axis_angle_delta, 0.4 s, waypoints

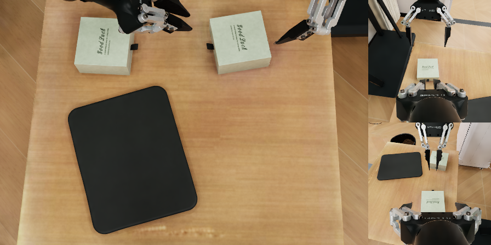R 633 -67 581, -13 55 -82, 97 22 0, 102. L 609 42 585, 12 -58 -81, -98 -21 0, 20. Camera 303 2 1160, 28 6 -96, 6 -100 -4

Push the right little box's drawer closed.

right position: 0.1 -0.1 0.3; rotation: 0.51 -0.33 -0.79 0.4; gripper: 10.2
left gripper: 2.0
